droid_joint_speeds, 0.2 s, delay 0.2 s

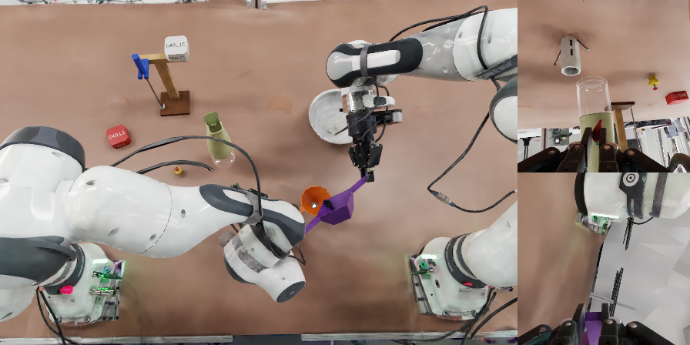R joints 18 24 11 -119 20 79 94, 210 -282 177, -93 -9 -36, -32 -25 91, 19. L joints -74 27 -19 -119 58 96 36, 193 76 141, 78 36 -51, -35 93 13, 9. Camera -82 9 1055, 33 0 -94, -1 -100 -1

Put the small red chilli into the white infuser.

[0.02, 0.17, -0.01, 0.18, 0.01, -0.17, 0.11, 1.00, -0.08, 0.16, 0.07, 0.07, 0.05, 0.01, -0.14, 0.90]
